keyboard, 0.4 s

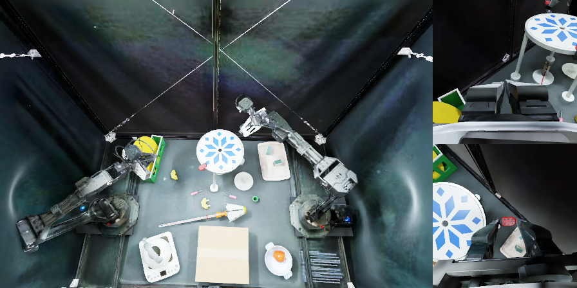R 146 999 571, -35 87 35, 72 0 70, 40. L -259 979 411, 64 46 62, 70 -1 -72, 0. Camera 1250, 1 90 43, 100 -1 0

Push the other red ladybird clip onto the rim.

R> a5 r6 s7 i1 x40
